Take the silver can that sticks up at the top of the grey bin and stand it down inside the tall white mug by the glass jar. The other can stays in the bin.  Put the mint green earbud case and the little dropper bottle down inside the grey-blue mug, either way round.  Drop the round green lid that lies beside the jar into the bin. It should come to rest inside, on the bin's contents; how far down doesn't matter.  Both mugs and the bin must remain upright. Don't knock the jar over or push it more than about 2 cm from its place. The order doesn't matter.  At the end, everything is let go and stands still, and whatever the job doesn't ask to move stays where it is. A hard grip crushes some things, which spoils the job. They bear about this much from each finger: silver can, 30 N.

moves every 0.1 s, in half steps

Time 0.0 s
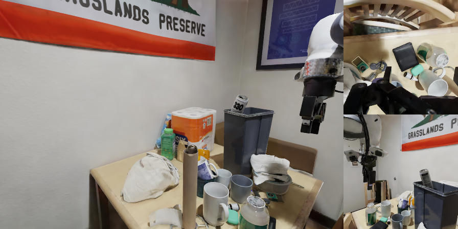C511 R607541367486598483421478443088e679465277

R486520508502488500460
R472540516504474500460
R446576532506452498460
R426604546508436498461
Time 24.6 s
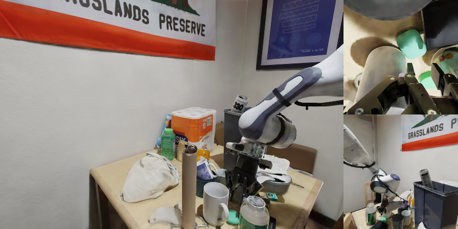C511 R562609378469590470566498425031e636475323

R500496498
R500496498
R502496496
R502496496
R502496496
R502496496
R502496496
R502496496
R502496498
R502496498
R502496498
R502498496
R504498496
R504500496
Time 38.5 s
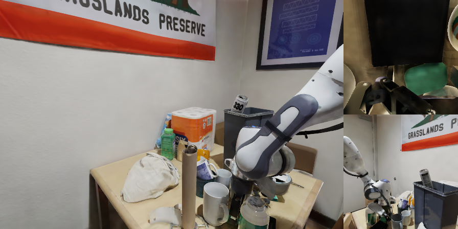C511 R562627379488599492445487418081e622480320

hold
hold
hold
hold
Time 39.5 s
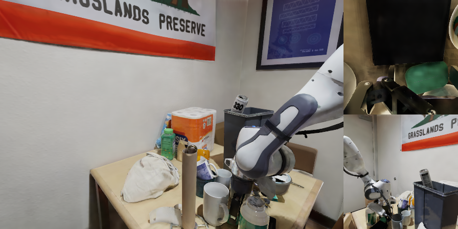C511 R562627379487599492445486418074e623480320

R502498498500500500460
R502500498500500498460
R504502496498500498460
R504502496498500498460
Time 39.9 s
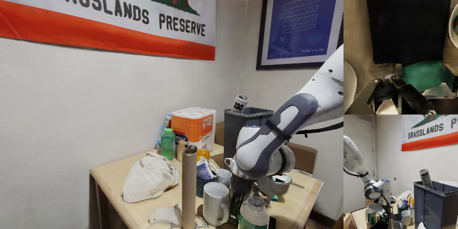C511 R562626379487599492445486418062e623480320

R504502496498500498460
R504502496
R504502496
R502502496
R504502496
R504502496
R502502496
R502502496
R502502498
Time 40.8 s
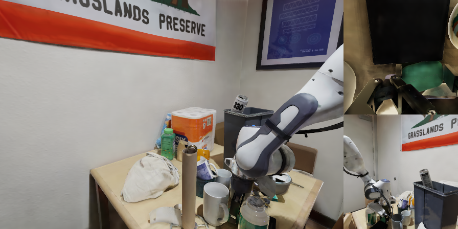C511 R562626379487599492445486418062e623480320

R504486498
R508470500
R508452502
R508436504
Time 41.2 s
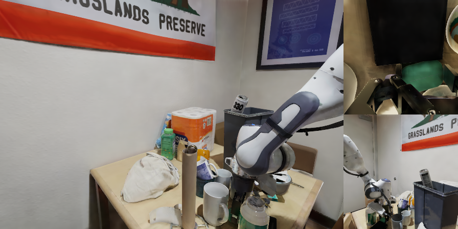C511 R563625378489599490445485418062e624479319

R508412506
R510394504
R520360504504502504490
R528332504504502504490
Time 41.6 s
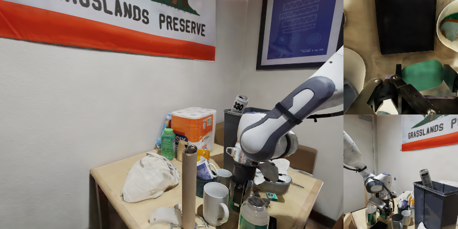C511 R565612380489599490446486417062e631474315

R550318504504490504490
R568316504504476504490
R596348506504452506490
R614380508504430506490
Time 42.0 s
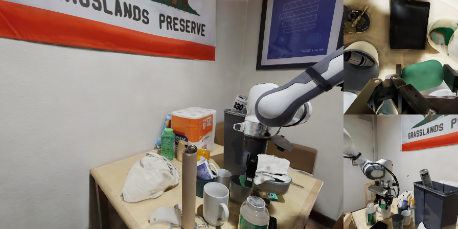C511 R575589381491599488458486410062e646466308

R628436512504416506490
R632476516504410506490
R620516516504406506490
R608542514504404506490
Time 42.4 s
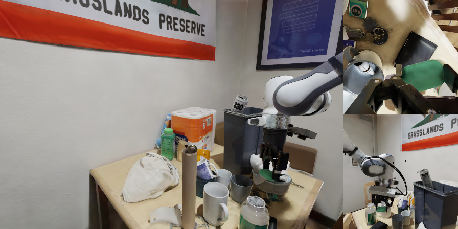C511 R595586382496599484500484401062e656464305

R596566516504404506490
R588584518504404506490
R576602526506404506490
R566618532508406506490
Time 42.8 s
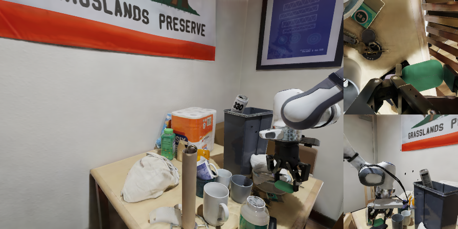C511 R609598381502598481546482413062e655465308

R550630534508432504490
R538640534508458504490
R520622532508480504490
R506602532508490504490
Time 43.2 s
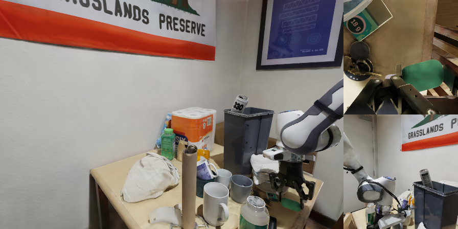C511 R616614382506598482563482425062e647468315

R494574532508494504490
R486554530508496506490
R482530532508498506490
R482514534508498508490
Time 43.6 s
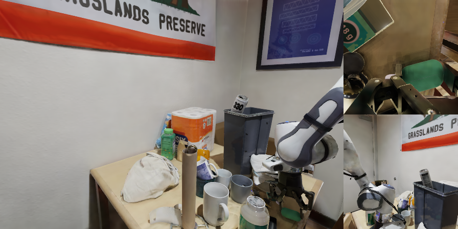C511 R618625381507598482564481426062e640472320

R482504534508498508490
R484498534508500508490
R484498532508500506490
R484498530508500506490
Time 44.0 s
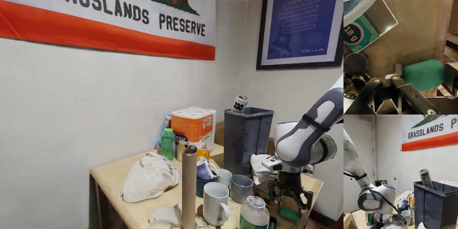C511 R617625383506598483565483426062e639472321

R486500526508498506490
R492502516504498504490
R496504508
R500502502
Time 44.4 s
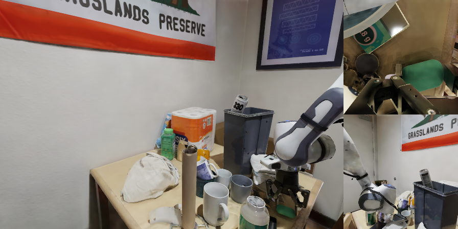C511 R615625386504599485565486426062e639473321

hold
hold
hold
hold
R500500500500500500514
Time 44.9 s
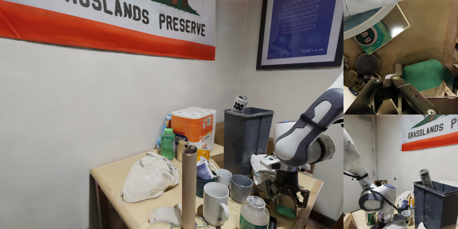C511 R615625386504599485566486426062e639473322

R500500500500500500511
R500500500500500500511
R500500500500500500505
hold
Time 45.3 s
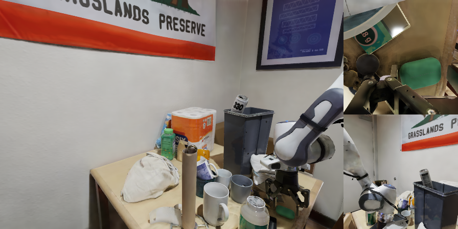C511 R615625386504599485566486426073e639473321

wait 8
R500474498
R500448498
R498442498504522488500
R500440496504544474500
R500452492506566462500
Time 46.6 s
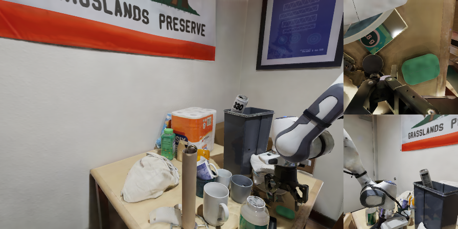C511 R615620387508599486556484419073e641471319

R498466490508580454500
R500478492510586450500
R504486496510588446500
R508494504512590442500
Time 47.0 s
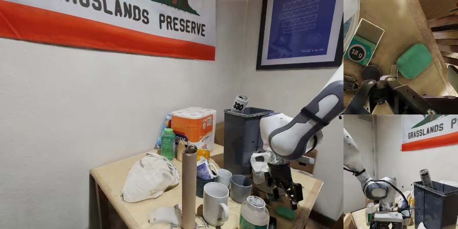C511 R613616384521596483514480403073e637472318

R510498510512590440500
R510500514512590438500
R510502516512590438500
R506506516512588440500
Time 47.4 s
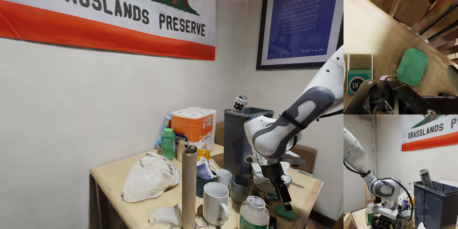C511 R613617384536589473467485407073e628478321

R502508514512586442500
R502522514508560456500
R502534514506536470500
R504536510504518480500
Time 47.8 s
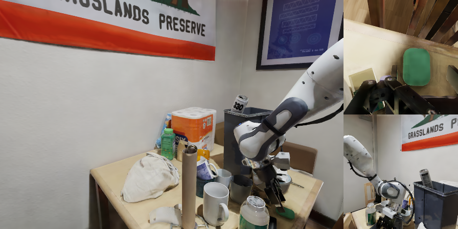C511 R612621385542584465441496419073e620485325

R506532506502510486500
R504518504502508488500
R502506504504506492500
R500498504504506492500
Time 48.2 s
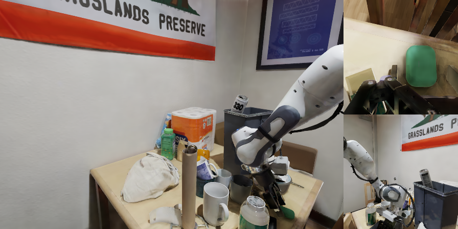C511 R613625386544582464440497420073e616489327

R500494502504506494500
R500492502504506494500
R502492502504506494500
R502494500502504494500
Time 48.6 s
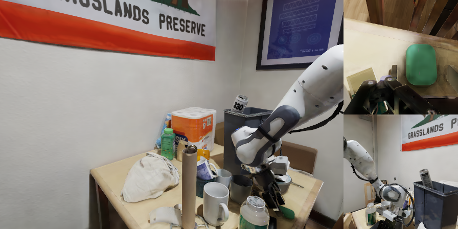C511 R612625386544583464438499421073e616489327

R504494500
R504494498
R504496500
R506496500
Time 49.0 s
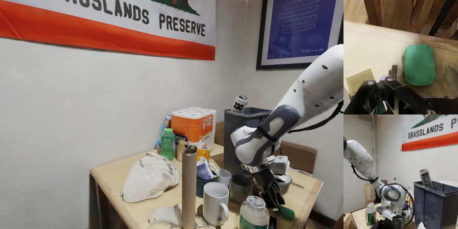C511 R612624386544582464437499422073e616489327

R506498502
R506498502
R504498502
R502500502
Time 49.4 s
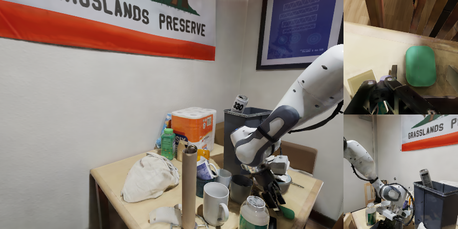C511 R613624386545582464438500422073e616489327

hold
hold
hold
R502502500500500500460
R502504498500500500460
